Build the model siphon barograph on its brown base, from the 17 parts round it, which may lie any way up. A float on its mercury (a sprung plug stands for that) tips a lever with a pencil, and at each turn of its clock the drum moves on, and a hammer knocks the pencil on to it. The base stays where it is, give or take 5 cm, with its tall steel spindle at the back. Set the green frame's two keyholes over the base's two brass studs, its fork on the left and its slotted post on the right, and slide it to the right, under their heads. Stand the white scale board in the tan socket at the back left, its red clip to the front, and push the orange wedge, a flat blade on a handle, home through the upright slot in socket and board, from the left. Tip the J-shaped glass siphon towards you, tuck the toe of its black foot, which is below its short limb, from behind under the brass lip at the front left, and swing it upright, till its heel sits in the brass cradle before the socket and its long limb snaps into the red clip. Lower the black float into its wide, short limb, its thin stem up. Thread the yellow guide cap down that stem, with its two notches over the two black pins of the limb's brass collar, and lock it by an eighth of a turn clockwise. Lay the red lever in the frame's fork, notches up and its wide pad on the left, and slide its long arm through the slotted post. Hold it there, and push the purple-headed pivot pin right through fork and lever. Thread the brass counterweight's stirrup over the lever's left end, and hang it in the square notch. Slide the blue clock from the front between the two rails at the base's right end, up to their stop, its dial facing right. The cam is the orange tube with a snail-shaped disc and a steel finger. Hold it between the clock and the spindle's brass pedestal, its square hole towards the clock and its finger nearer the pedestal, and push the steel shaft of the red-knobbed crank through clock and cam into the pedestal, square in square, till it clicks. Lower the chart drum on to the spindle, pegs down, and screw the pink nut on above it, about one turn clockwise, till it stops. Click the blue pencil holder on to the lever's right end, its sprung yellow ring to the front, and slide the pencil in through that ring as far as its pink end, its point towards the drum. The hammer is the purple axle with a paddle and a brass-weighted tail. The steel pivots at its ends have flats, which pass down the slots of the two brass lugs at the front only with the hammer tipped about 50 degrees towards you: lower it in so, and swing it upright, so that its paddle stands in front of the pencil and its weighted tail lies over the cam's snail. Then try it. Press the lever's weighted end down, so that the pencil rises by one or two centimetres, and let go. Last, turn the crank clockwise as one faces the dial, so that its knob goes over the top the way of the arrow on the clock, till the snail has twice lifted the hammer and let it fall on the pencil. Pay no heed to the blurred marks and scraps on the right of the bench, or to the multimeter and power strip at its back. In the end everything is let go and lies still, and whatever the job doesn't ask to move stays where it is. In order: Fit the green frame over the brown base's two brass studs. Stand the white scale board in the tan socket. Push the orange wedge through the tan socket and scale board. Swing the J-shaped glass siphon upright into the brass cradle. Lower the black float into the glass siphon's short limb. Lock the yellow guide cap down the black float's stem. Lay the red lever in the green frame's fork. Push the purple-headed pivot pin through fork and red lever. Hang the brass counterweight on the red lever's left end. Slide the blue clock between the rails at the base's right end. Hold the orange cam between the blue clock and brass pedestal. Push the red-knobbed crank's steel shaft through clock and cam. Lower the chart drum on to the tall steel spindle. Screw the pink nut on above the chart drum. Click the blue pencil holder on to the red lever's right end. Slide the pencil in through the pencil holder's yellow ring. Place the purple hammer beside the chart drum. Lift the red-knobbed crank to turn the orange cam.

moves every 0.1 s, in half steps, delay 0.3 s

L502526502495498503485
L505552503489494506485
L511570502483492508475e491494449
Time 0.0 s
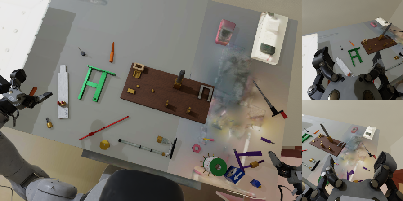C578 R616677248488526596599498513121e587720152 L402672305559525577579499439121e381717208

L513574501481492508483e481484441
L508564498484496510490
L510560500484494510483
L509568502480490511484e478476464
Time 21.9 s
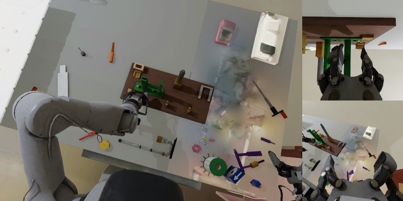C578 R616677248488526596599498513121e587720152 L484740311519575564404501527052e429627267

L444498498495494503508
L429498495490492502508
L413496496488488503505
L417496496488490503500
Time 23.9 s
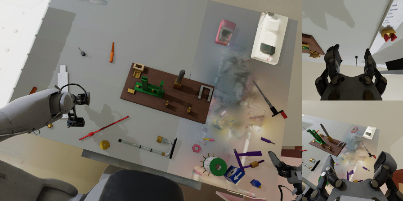C578 R616677248488526596599498513121e587720152 L414737302502596529400502500071e391613242

L439502493492494502500
L433502494492492502500
L444502498495492503500
L460502496497494503500e502498502
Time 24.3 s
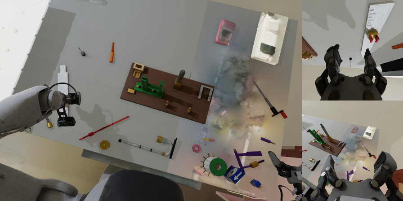C578 R616677248488526596599498513121e587720152 L403737302501597524400501496071e390612240

L471508498
L471514496496496501500
L473516498
L477514497
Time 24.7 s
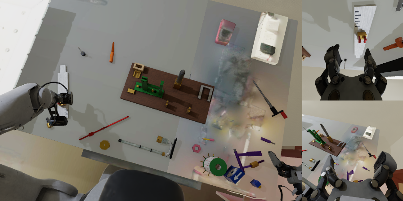C578 R616677248488526596599498513121e587720152 L395738301499598521400501493071e389613240

L479512496
L481510496498496502500
L481508498
L481508498
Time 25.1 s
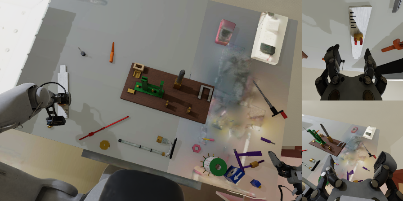C578 R616677248488526596599498513121e587720152 L392740301499598519400501493071e389614241

L481510498498498500500
L485508497
L489504496
L491502496
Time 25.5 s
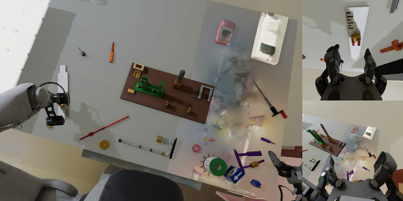C578 R616677248488526596599498513121e587720152 L390741301499598519400501492071e388615242

L491502496
L491502496
L491502496
L494502499
L496500501
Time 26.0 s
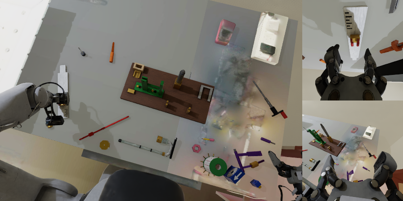C578 R616677248488526596599498513121e587720152 L389742301499598519400500492071e388616242

hold
hold
hold
L496524501498498502500
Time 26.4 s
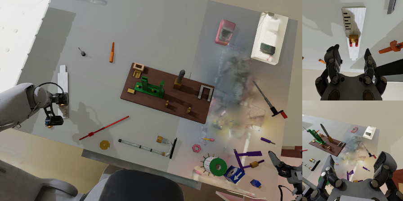C578 R616677248488526596599498513121e587720152 L388742301499598518400500491071e388616243

L495542503
L498544502
L498526502
L501520504
L501520506
L501522504
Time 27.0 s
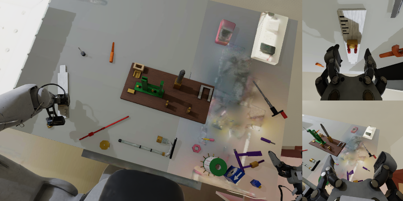C578 R616677248488526596599498513121e587720152 L387749301497598517400499490071e387620246

L501518504
L501514504
L501512506
L501510504
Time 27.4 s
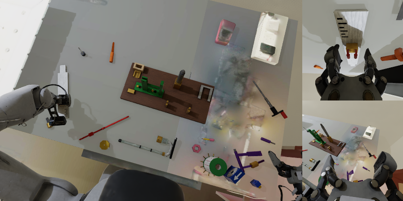C578 R616677248488526596599498513121e587720152 L387753302497598517400499490071e386623248

L503510503
L503512503e507506513
L501508504
L500502502498500500460
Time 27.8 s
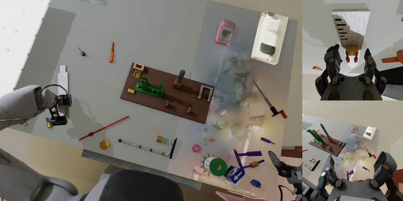C578 R616677248488526596599498513121e587720152 L387755302497598517400499490071e386625250

L503498503500498500460
L500500502500498502460
L500500500500500500460
L500500500500500500460
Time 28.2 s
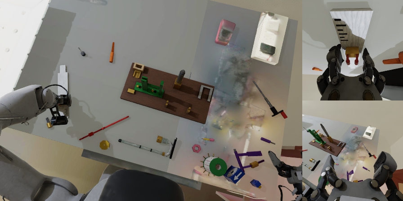C578 R616677248488526596599498513121e587720152 L387756303498599517401499490058e387626251

L500500500500500500460
hold
hold
hold
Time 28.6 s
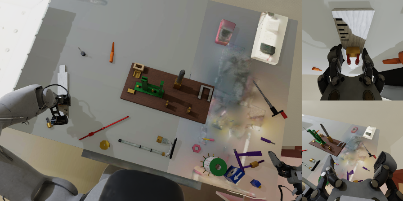C578 R616677248488526596599498513121e587720152 L387756303497599517401499490055e387625251

hold
L502474500
L502446502500498498490
L526438515501488487490
L546444523501478477490
L555452525500474471490
L555456529500474471490
L555460529500474473490
